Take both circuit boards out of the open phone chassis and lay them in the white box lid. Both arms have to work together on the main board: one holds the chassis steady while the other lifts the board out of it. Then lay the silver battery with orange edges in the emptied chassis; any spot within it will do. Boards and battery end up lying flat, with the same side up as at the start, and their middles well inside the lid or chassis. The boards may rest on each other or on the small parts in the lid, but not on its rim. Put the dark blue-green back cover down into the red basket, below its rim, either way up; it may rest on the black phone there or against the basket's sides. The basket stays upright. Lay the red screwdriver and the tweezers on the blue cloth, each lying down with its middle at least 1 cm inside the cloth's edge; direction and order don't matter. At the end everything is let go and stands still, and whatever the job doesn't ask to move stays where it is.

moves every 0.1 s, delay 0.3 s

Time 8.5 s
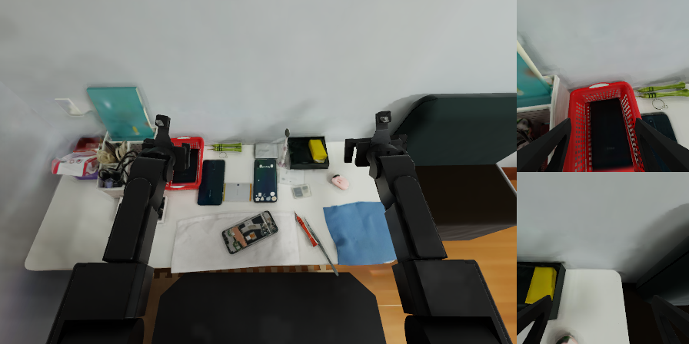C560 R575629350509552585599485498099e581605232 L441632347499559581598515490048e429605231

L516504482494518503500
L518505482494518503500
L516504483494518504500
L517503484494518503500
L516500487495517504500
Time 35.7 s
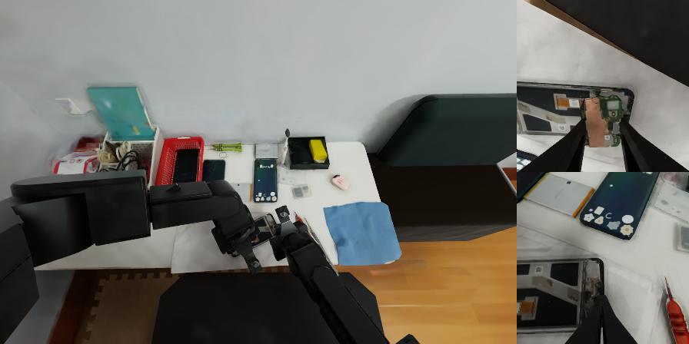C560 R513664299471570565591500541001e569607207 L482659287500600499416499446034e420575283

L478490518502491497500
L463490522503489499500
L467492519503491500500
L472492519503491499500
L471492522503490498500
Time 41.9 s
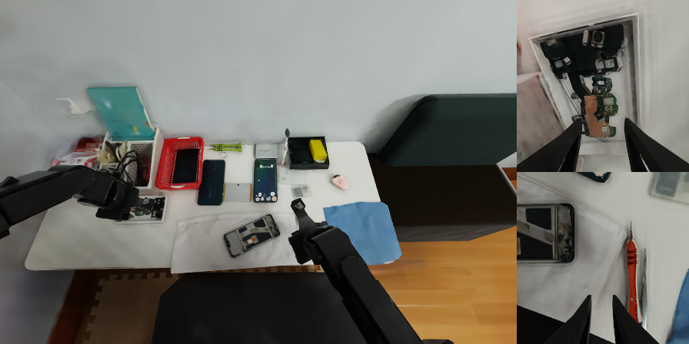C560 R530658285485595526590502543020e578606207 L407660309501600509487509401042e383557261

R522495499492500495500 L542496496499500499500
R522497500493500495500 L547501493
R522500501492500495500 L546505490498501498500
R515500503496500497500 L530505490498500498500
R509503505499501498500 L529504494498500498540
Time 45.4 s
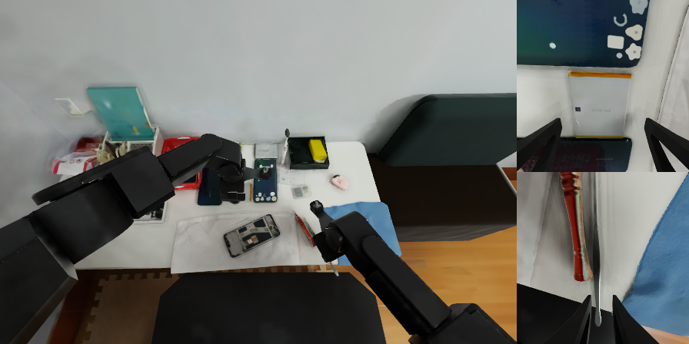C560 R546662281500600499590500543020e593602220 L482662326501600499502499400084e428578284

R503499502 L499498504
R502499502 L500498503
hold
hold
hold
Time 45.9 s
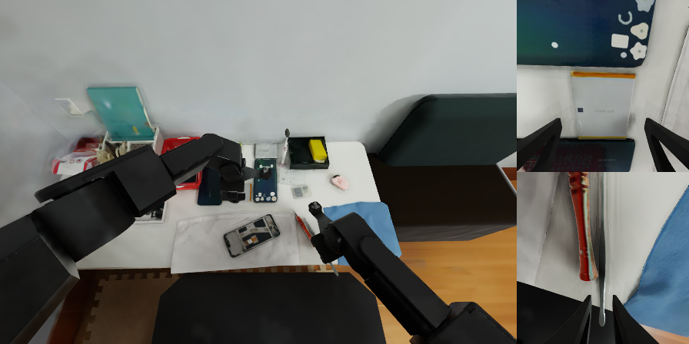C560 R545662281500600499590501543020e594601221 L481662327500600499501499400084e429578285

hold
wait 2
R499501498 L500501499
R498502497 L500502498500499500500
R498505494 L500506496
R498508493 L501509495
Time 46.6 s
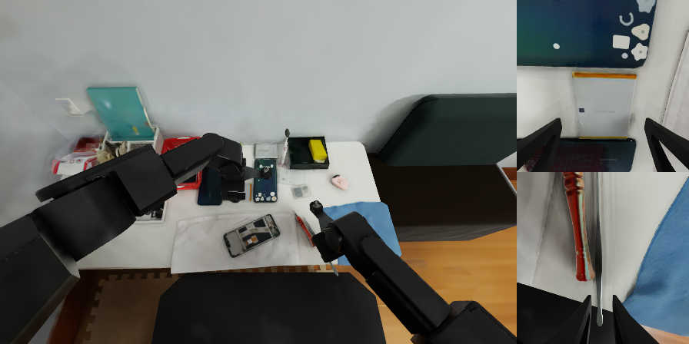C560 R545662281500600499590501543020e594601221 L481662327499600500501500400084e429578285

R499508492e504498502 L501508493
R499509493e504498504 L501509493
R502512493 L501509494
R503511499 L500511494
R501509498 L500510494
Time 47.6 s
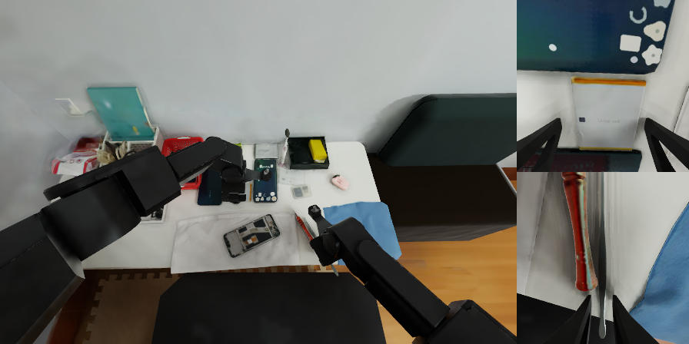C560 R545666280500600500590500543020e595601222 L481666328499600501502501400084e431578286

R503503499 L501504494
R503503498 L501504494
R502502498499500500494 L500503495499500499494
R502502499500500500494 L500503495499500499494
R502502499500500500490 L499503495499499500488
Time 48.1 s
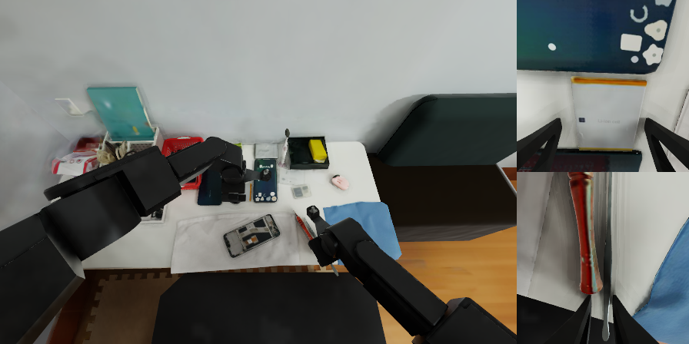C560 R544666280499600500590501543020e596600223 L481666328499600501502501400084e431578286

R500502498499500500492 L499502496499499500488
R498502497499500500494 L499501497499500500488
R498502497499500500495 L498502499500499500488
R500502497499500500495 L498501500500499500488
R499502497499500500495 L498501499500499500488
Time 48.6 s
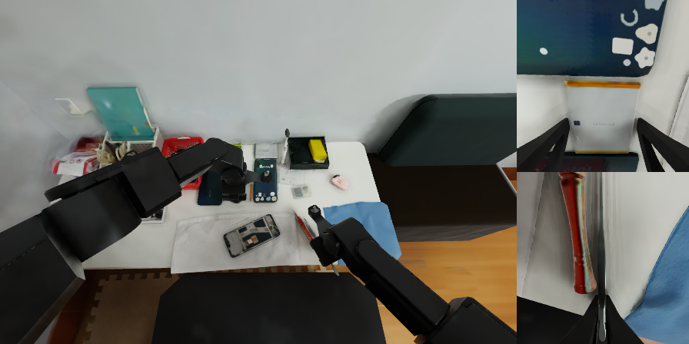C560 R545666280500600500590500543006e596600223 L482667327500600500501500400064e431579285

R500502497499500500504 L498501500500499500494
R500502498 L499501500500499500494
R500502497 L499501500500499500494
R499502497 L498501500500499500504
R499502497 L498501500
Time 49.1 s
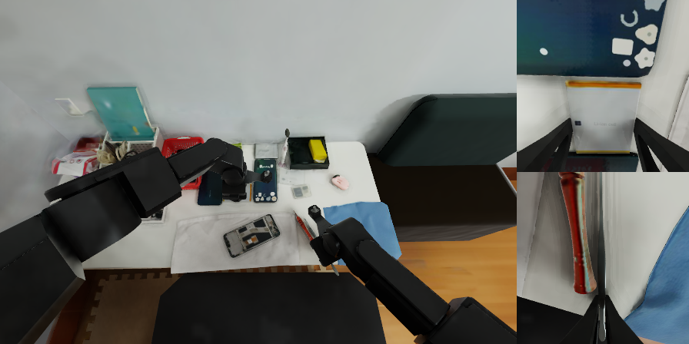C560 R545666280500600500590500543006e596600223 L482667327500600500501500400061e431579285

R500502497 L498501500
R500502497 L498501500
R500501497 L498501500
R499501497 L498501500
R499501498 L498501500
R499492498 L498498500
R500483498 L498495500
R509475504 L500489499
R521472510 L502484498499499498500
R532474513 L501481500
R534482513e531480509 L505481490501494499500
R532488514e531478511 L511483477501490498500
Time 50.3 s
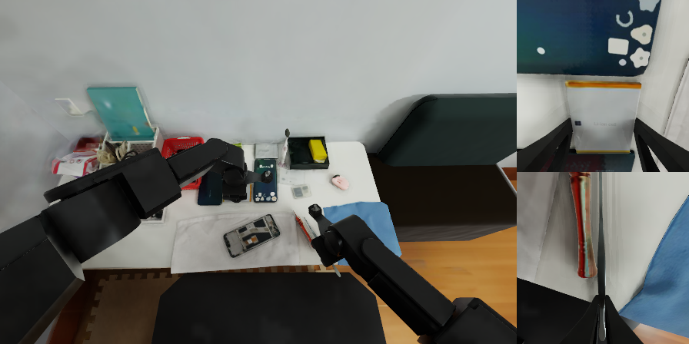C560 R548660280499600497590502544006e600598224 L482664325499600499502499400061e430580284

R539491517503499498500 L519485465500492496500
R523494511 L514488477500496497500
R524497510 L514489482501495497500
R530498512e520482508 L512491479502490498500
R543497516e525476510 L518494465500490496500
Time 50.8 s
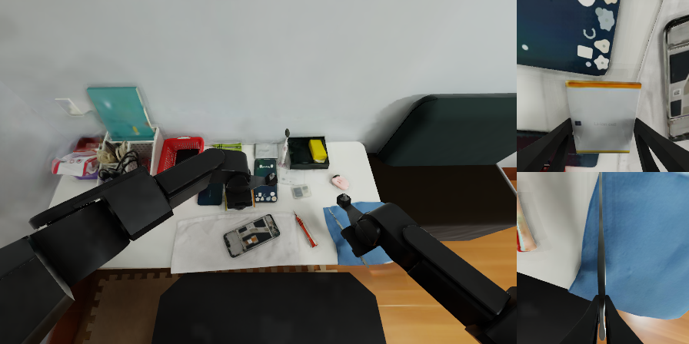C560 R564656284500600498590501544006e613589226 L487660314498600498514498401061e426586275

R535496513501500496500 L512498471499495498500
R522504508 L511497480501495498500e498505490
R514509507 L510496487503492499500e499503493
R521509509 L511497481501496499500
R520506508 L508501479500496500500
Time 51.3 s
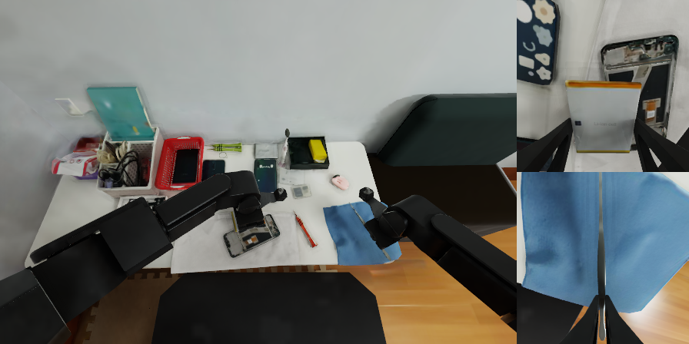C560 R577657288499600499590501544006e621582229 L492659303500600498533499406061e425592265

R519503508 L508502482500497500500
R513501507 L508499489500499499500
R508502507 L508499495501499498500e501497505
R504503506e502497505 L507501498e500496508
R502504505e501498505 L503501499
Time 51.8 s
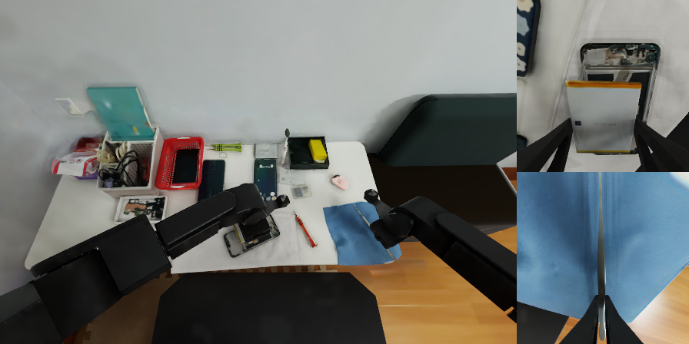C560 R583662290500600498590501544006e622581230 L494660296499600499541499409061e425595261

R502504503 L501500507502499500500
R502506501 L501501507
R500506501 L499503505
R498503502 L501500505e500495508
R498500503 L502498505e500495509
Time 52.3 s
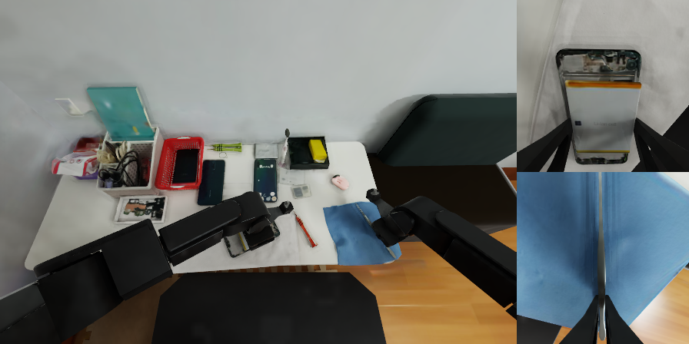C560 R585664291500600499590501543006e622581231 L496663293500600499543499409061e426595261

R496499503 L501496506
R496499503 L499494511
R496499503 L499494511
R496499503 L499494511
R496499502 L500495508
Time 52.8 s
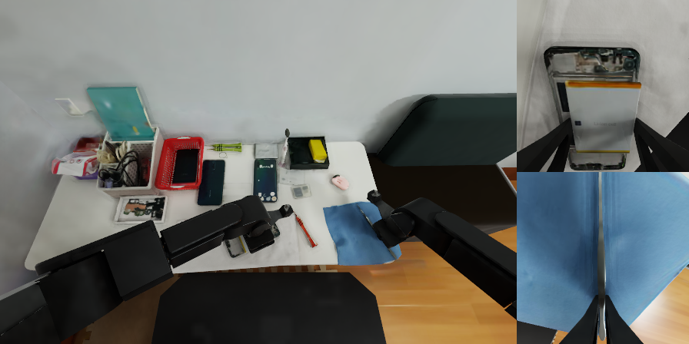C560 R586665291500600498590501543006e622581232 L496665291500600498542498409061e426595262

R497499501 L500497504
hold
hold
hold
R499499500501500500516 L500500501500499500514
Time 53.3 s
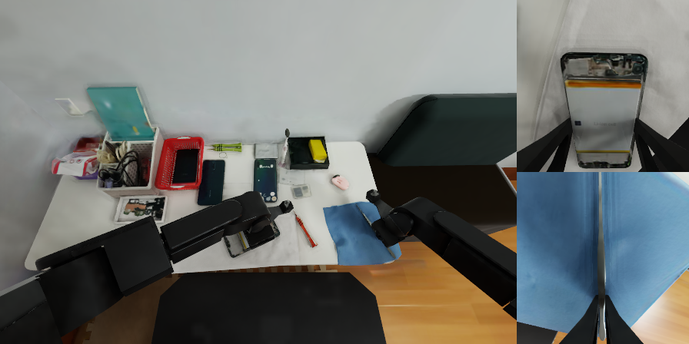C560 R586665291500600499590500543006e621581232 L496663294500600500542500409061e426594263

R500500500501500500516 L500501500500499500512
R499500499500500501511 L500501500500500500508
hold
R499491499 L498493501500498500500
R499483499 L497485501500496500500
R485478502 L493483506501492498500
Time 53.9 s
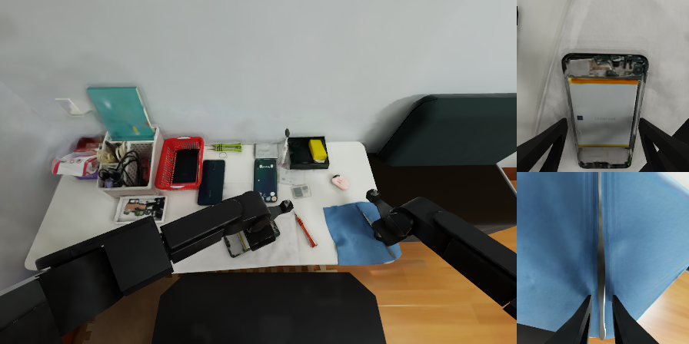C560 R586665292500600500590500543020e621581232 L497663294500600500542500409072e426594263

R478477505 L487485511502487496500e484493500
R473480506 L483491508501487498500e483492500
R466487506502498501506 L481494510502490500500
R462492506501498501506 L486495510502489498500
R460494506 L486496510502488497500
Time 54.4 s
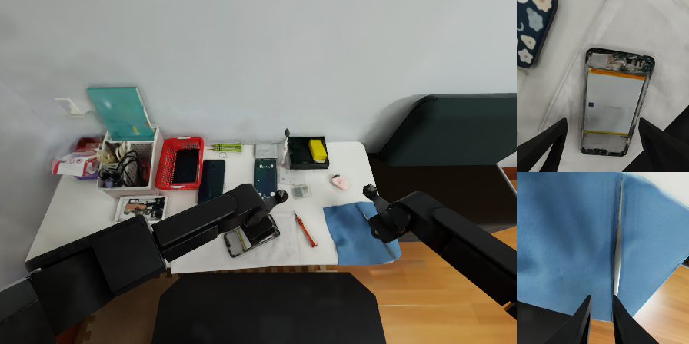C560 R578657292500600499590500543020e620582233 L492658297502600501557499418072e422593263

R461495508e484510518 L482499508501488498500
R462496506e485508520 L481502504500487498500e488497493
R464496506 L483504500500487498500e489497493
R461496506 L480503502501489500519
R461497505501498501500 L483503503500489499519
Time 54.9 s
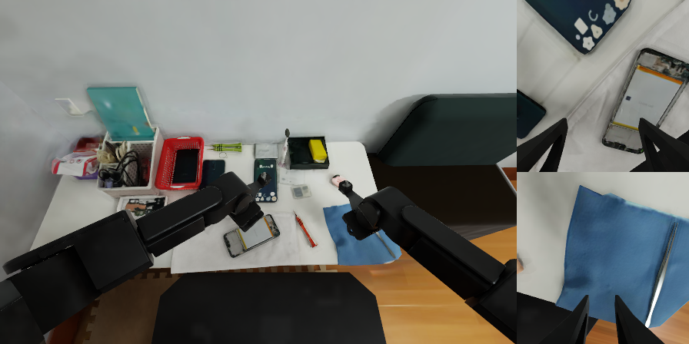C560 R561655293500600499590500543025e612589237 L486655305506600506573500431072e418591262

R463497506e480507521 L484503503500488498510
R465500506e480505523 L481505502500487499500
R466504506 L479506501500486499500
R467507503 L481506501500487499500
R479514501 L478507503500485499500
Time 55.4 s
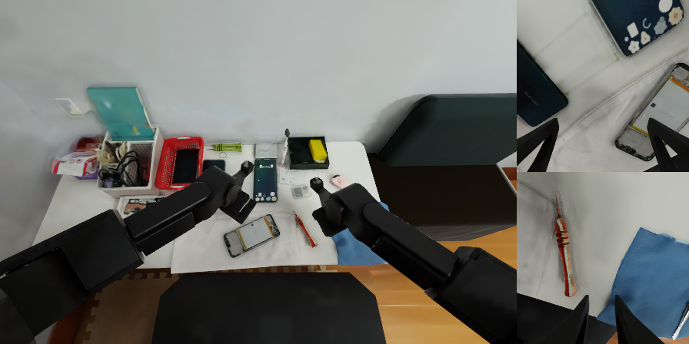C560 R543654296499600500589501545025e601594245 L479654311506599512585501447089e414590260

R493518502499499499500e492499512 L475508505501482499500
R503514502e500495513 L472510506501481500500
R507506502 L474511504500483500500e497503490
R509503502 L483510499499489499500
R508503501 L485511498500490500500
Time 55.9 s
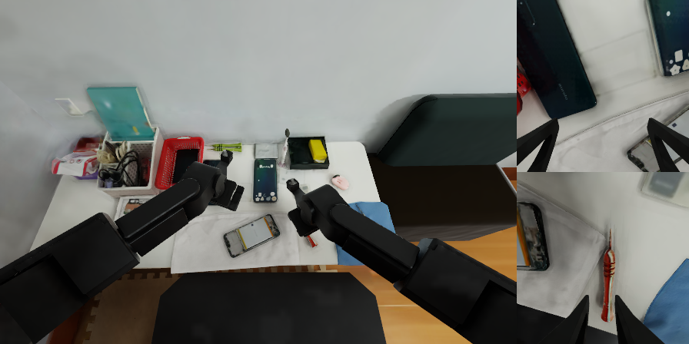C560 R530659296498600500589502546025e594596250 L470654318505598519596500473089e413591257

R507503500e506493509 L484512499500489500500
R506501501e506492511 L486514496498490500500
R505500503 L490513494498491500500
L497510493499495500500
L501513490498497499500
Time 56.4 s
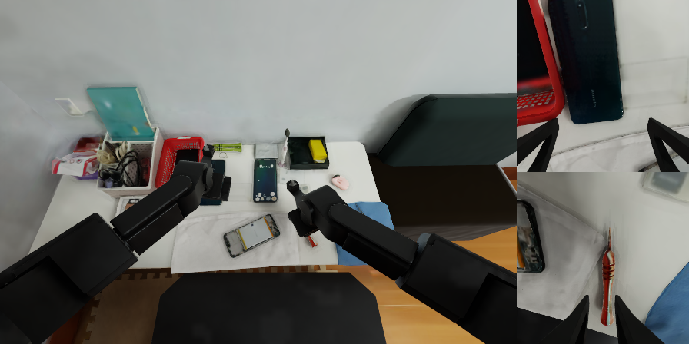C560 R532659296499600499589501546025e594595253 L461655322502597523600500491089e413591255

Re503494510 L499515490498497500500
R499500498e503493512 L498517490498496500500
R503498502 L499516490498496500500
R502498501 L499515489497496499500
L500512489497498499500
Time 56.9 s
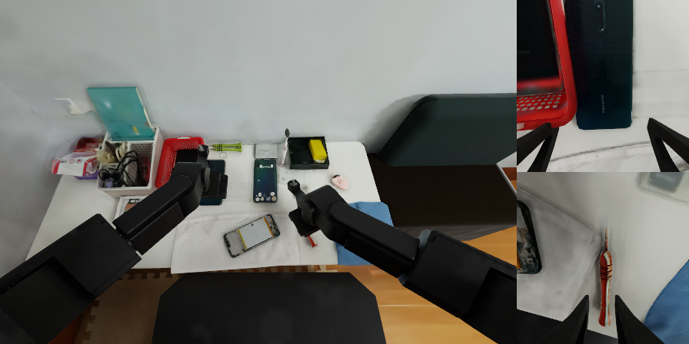C560 R532660296499600499589501546025e595594255 L460658323500597525600501497089e414592255

L500510489
L500509489
L500509489
L500508489
L501506492
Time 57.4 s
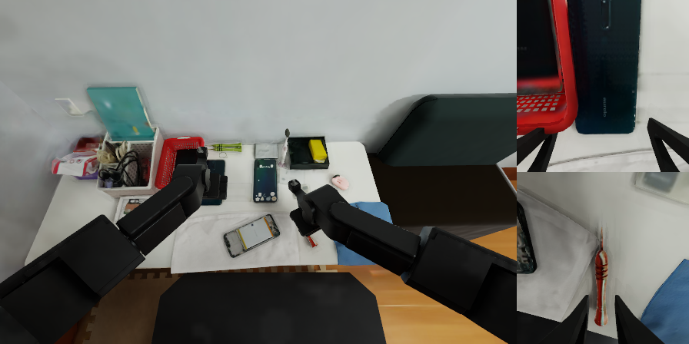C560 R533660296500600499589501546025e596593256 L460659323500597524600500499089e415593254

L501502497
hold
hold
hold
R500501499 L500501498500499501500
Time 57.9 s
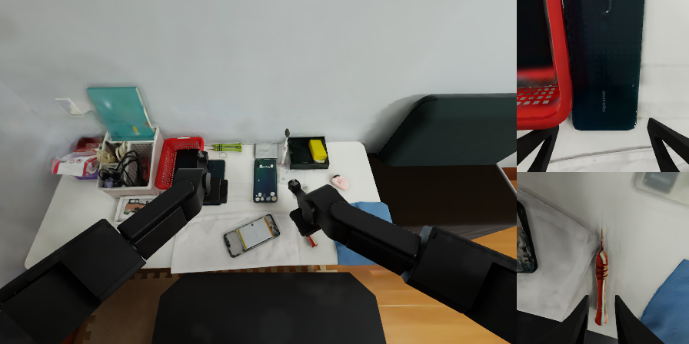C560 R533660296499600499589501546025e596592257 L460661321500597522600500500089e415594253

R499501499500502500500 L501502497
R499504497500503499500 L503506496501499500500
R497507495500503499500 L502508495
R497507494e498499504 L501507495
R496507496e497498506 L499505498
R498509496 L500504502
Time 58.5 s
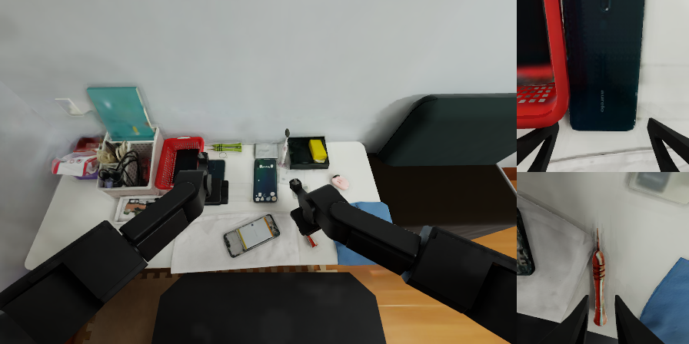C560 R534660297500600500590500543025e596592257 L461663320500597523600499502089e416595252

R500508503 L500506501
R501508500 L500505501
R499508499 L500504500
R497508498 L501504500
R497507498e497499504 L501502500
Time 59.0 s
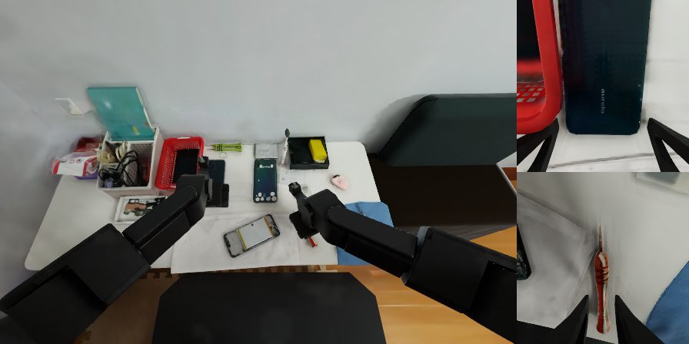C560 R533663296501600500591499542025e596592258 L461666319499597523600500502089e417596251

R496504497e497499504 L501502499
R498502500 L501502499
L501502499
L501502499
L501502499
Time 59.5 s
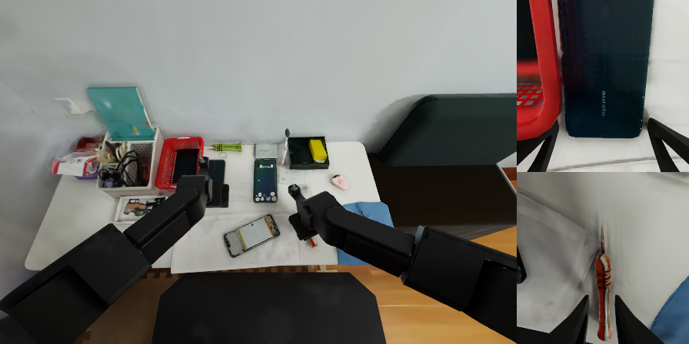C560 R533664295500600500590500543025e595592259 L460666320499597524600500502089e417596251

R499501500500501500494 L501502499499500500494
R498500500500501501494 L501502499499500500494
R497500500500500501488 L500502499499500500488
R499500499500500500489 L498502499499500501488
R499500499500500500491 L498502499499500501488
R500500499500500500493 L498501500500500501488
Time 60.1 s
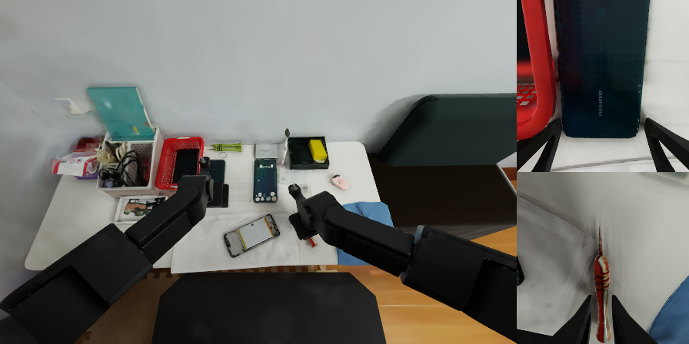C560 R533665295500600500591500542015e595592259 L461666320500597524600500502080e418596251

R500500499500500500495 L498501500500500501494
R500500499500500500495 L499501499499500501494
R500500500500500500504 L499501499500500501494
L499501500500500501504
hold
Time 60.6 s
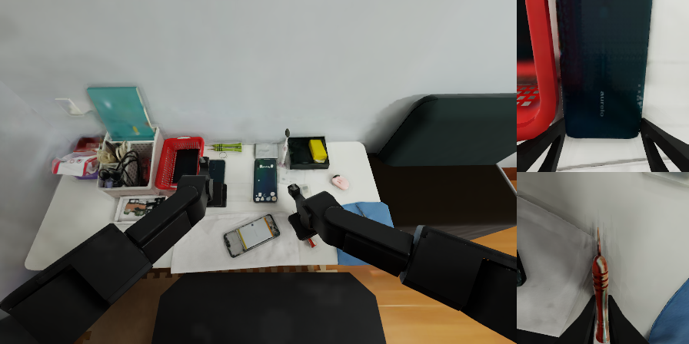C560 R533665295500600500591500542012e595592259 L461666320500597523600500502074e418596251

hold
hold
L499501499
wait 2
R500492500 L502494500
R501484500 L505487500
R515476500 L517471502
R530471500 L528458507502502499500
R546479500 L524450512505503498500
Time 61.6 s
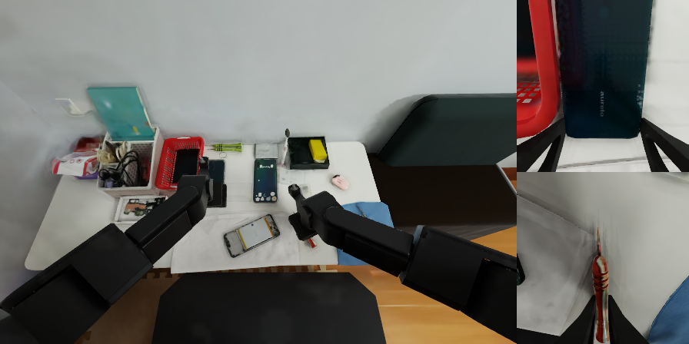C560 R532664295501600499591500542012e596591259 L461666319499598522600500504074e418596252

R543488498e538476493 L512446519507503498500
R531493497e528480496 L503452518506502498500
R532495495 L482468520505501500500
R534497495 L470480522505501501500
R535499494 L466485522504499501500
